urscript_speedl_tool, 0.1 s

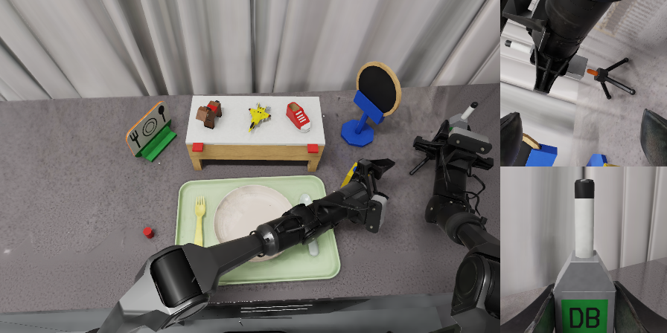R 468 561 449, 38 -3 93, 93 1 -38, 38. L 286 595 332, 85 13 50, 8 92 -38, 87. Camera 722, -1 85 53, 100 1 0

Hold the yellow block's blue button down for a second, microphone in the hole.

speedl(in_tool([-0.013, -0.001, 0.000, 0.00, 0.00, 0.00]), a=5) # right
rq_move(255) # right
speedl(in_tool([0.000, 0.000, 0.000, 0.00, 0.00, 0.00]), a=5) # left
rq_move(31) # left
